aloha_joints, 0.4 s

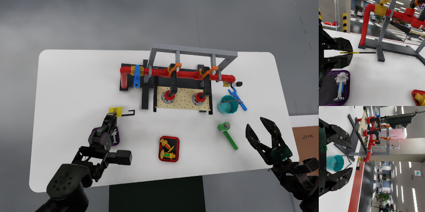R joints 25 -77 33 -110 -46 -45 -18, 404 -293 183, 92 37 -10, 37 -93 1, 60. L joints -11 67 -52 -114 -12 23 5, 476 234 55, 80 -32 -51, -57 -12 -81, 5. Camera 306 191 850, 24 -17 -95, -7 -98 16
[-0.199, 1.161, -0.903, -1.998, -0.214, 0.399, 0.090, 0.05, 0.433, -1.348, 0.573, -1.915, -0.802, -0.782, -0.313, 0.63]

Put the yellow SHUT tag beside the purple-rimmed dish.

[-0.336, 1.050, -0.986, -1.893, -0.381, 0.462, -0.080, 0.00, 0.433, -1.348, 0.573, -1.915, -0.802, -0.782, -0.313, 0.64]
